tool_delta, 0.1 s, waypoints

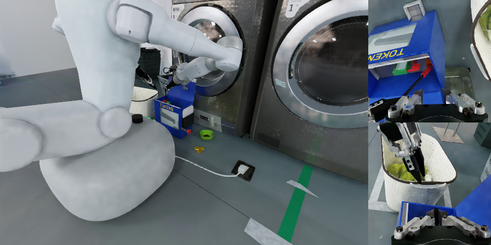R -130 414 1208, -47 58 66, 65 -29 71, 6. L -212 406 1239, 57 79 24, -54 13 83, 29. Camera 728, 0 49 87, 100 0 0

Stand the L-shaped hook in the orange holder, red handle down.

R494497502501498501494 L501500499500500500501
